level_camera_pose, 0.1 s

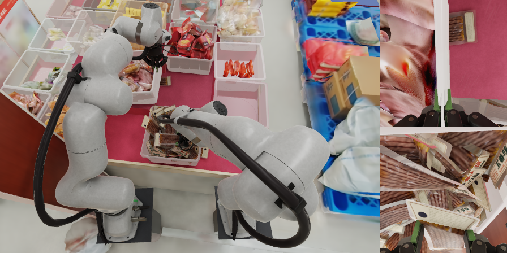R -58 992 438, -49 87 3, -11 -3 -99, 51. L -185 930 821, -7 99 -12, 100 6 -7, 7. Camera 1181, 0 89 45, 100 0 0
R485748360451587503489497401051 L454733455493599488600506493007

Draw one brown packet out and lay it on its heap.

R487755358452588505490501401012 L454733455493599488600506493000
